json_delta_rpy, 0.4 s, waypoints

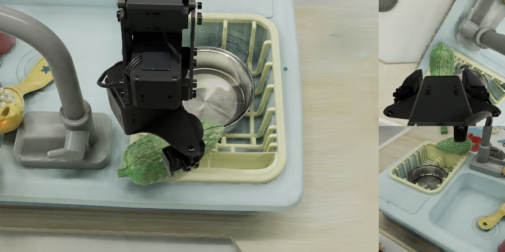R 359 -2 155, 0 -1 -100, -88 -47 0, 56. Camera 580 14 600, -45 1 -89, 0 100 1

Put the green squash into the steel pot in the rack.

{"arm": {"position": {"x": -0.3, "y": 3.6, "z": -35.4}, "rotation": {"roll": 0.0, "pitch": -0.2, "yaw": 0.1}}}
